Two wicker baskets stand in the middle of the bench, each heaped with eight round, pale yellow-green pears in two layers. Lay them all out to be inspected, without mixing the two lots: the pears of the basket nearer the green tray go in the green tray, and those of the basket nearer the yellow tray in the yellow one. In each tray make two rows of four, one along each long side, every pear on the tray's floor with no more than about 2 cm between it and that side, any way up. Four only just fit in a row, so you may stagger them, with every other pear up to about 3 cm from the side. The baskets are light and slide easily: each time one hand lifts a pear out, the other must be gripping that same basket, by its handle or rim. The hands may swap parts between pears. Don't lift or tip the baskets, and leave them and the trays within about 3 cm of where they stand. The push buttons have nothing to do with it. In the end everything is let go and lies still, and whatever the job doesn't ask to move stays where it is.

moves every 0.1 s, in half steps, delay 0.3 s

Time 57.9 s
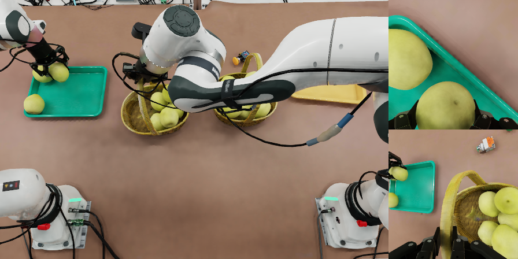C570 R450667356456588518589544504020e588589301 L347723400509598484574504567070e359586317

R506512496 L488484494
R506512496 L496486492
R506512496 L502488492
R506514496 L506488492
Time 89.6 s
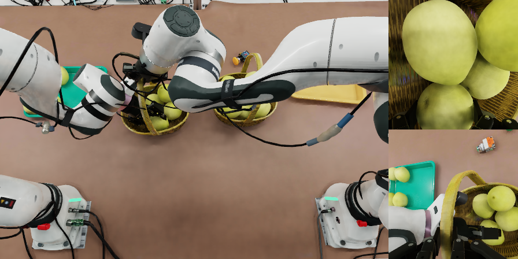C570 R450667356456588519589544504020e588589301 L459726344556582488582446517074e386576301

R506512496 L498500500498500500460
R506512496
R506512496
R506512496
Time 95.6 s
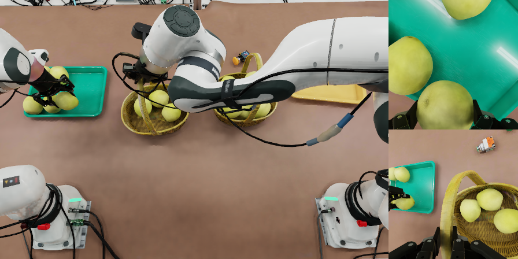C570 R450667356456588519589544504020e588589301 L363718364514599491579495561073e366569288

R506512496
R506512496
R506512496
R506512496
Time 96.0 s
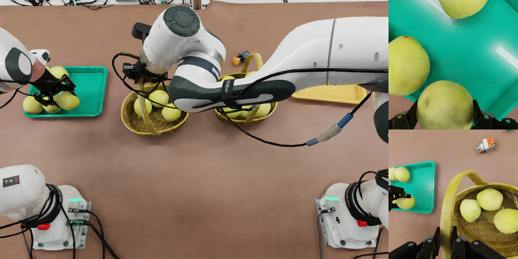C570 R450667356456588519589544504020e588589301 L364719364514599491579494561073e365569289

R506512496
R506512496
R506512496 L498516498
R506512496 L494534498
R506512496 L494546496
R506512496 L496554494
R506512496 L498544494
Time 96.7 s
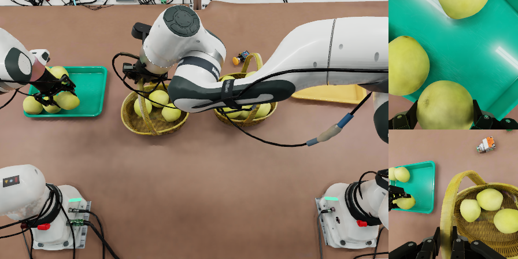C570 R450667356456588519589544504020e588589301 L364719365515599491579494561073e365569289

R506512496 L500528494
R506512496 L500514496
R506512496 L498504498
R506512496
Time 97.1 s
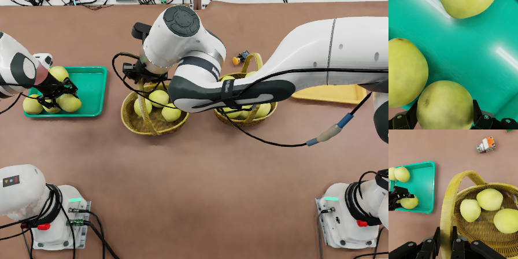C570 R450667356456588519589544504020e588589301 L363725364515599491579494561073e364571293

R506512496
R506512496 L498500500500500500516
R506512496 L498500498500500500516
R506512496 L498500498500500500516
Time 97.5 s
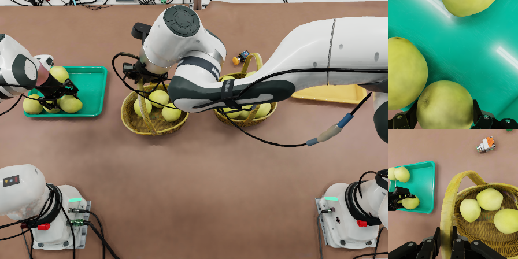C570 R450667356456588519589544504020e588589301 L363726364515599491579494561073e363572295

R506512496 L498500498500500500512
R506512496 L498500498
R506512496 L500500498
R506512496 L500500500
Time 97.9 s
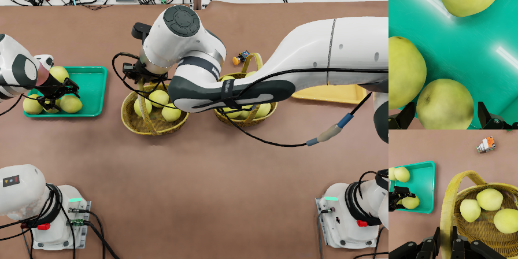C570 R450667356456588519589544504020e588589301 L363726364515599491579494561089e363572295

R506512496
R506512496
R506512496
R506512496
R506512496 L498480502500496500500
R506512496 L496458504502490500500
R506512496 L500444502502486500500
R506512496 L508434500502484500500
R506512496 L532440490502482502500
R506512496 L552452482502480502500
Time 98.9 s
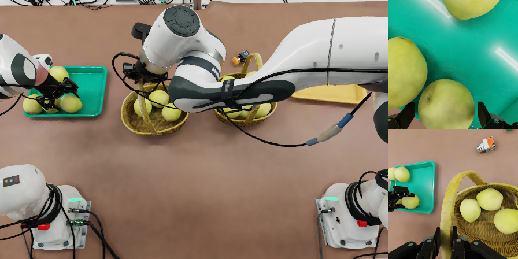C570 R450667356456588519589544504020e588589301 L363725365515599492578493563089e364571294

R506512496 L580466470502476502500
R506512496 L596474462502474500500
R506512496 L590478464504476502500
R506512496 L588478466504476504500
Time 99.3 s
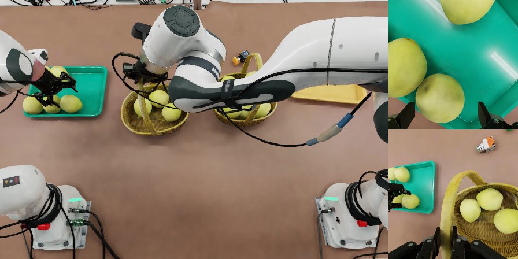C570 R450667356456588519589544504020e588589301 L366719366516599495573491568089e366570289

R506512496 L588476468504474504500
R506512496 L592474470504474502500
R506512496 L566478476504480502500
R506512496 L566478478506480502500
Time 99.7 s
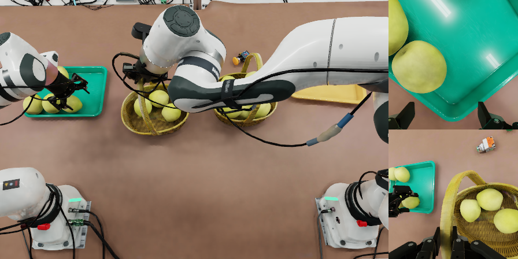C570 R450667356456588519589544504020e588589301 L380718363518598497565490575089e370568284

R506512496 L570476480506478502500
R506512496 L584476480506476502500
R506512496 L564478480504482502500
R506512496 L568476484504482502500
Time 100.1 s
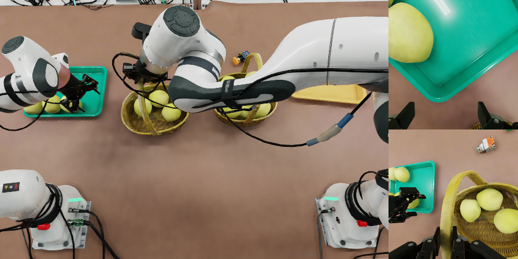C570 R450667356456588519589544504020e588589301 L392716361519598500558488580089e373567281

R506512496 L570474488504480502500
R506512496 L582472490504476502500
R506512496 L564474490504482502500
R506512496 L570472492504482500500
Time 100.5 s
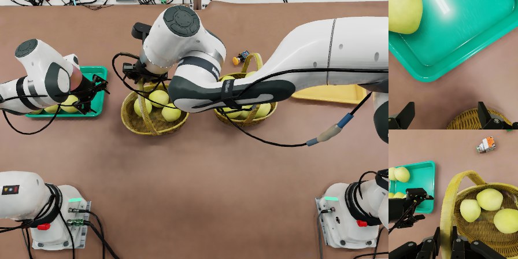C570 R450667356456588519589544504020e588589301 L402715360519598503553487584089e375567279

R506512496 L574472494506478500500
R506512496 L584472496506476498500
R506512496 L570474494504480498500
R506512496 L564476494504482498500
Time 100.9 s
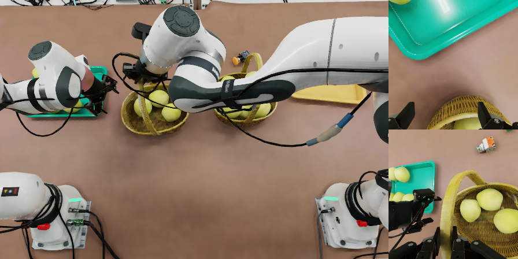C570 R450667356456588519589544504020e588589301 L412713359519598505546486588089e377567278

R506512496 L556478496504482498500
R506512496 L554480496504482498500
R506512496 L552482494502484500500
R506512496 L544484496502486500500
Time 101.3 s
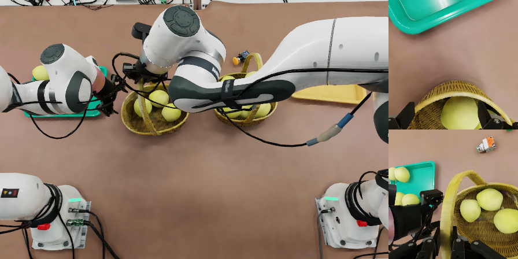C570 R450667356456588519589544504020e588589301 L423711358520598509538484591089e379567277

R506512496 L532486498502490500500
R506512496 L526490500502492500500
R506512496 L524492500502492502500
R506512496 L526492498502492502500
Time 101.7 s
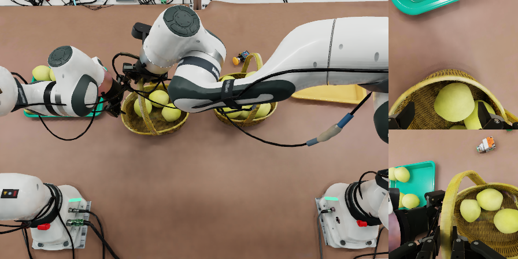C570 R450667356456588519589544504020e588589301 L430710358520597511530483594089e380567276

R506512496 L530492498502492500500
R506512496 L530494498502492500500
R506512496 L526494498502494500500
R506512496 L522496498
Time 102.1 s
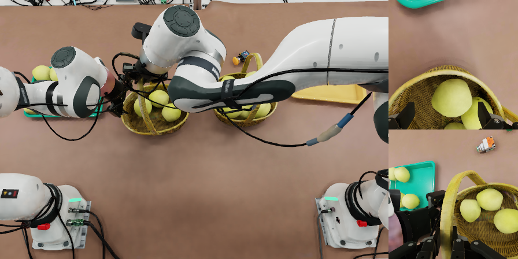C570 R450667356456588519589544504020e588589301 L432709357520597513528482594089e381567276

R506512496 L518498500
R506512496 L514498500
R506512496 L514498500
R506512496 L514498500
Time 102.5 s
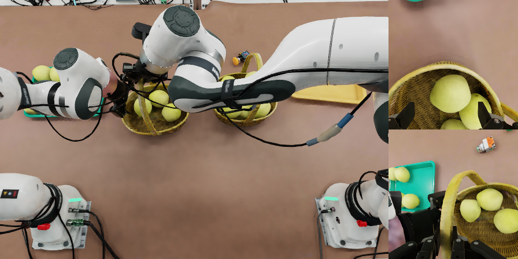C570 R450667356456588519589544504020e588589301 L434709357520597514526481595089e381567275

R506512496 L512498500
R506512496 L510500500
R506512496 L504500500
R506512496
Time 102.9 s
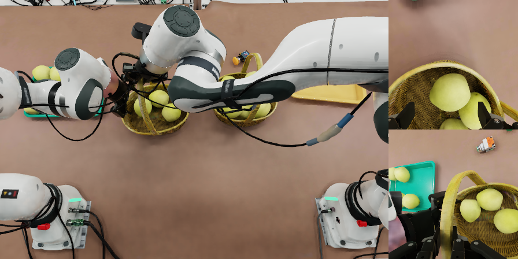C570 R450667356456588519589544504020e588589301 L435708357520597514526481595089e381567275

R506512496
R506512496
R506512496 L504522504498500498500
R506512496 L508540506498502496500
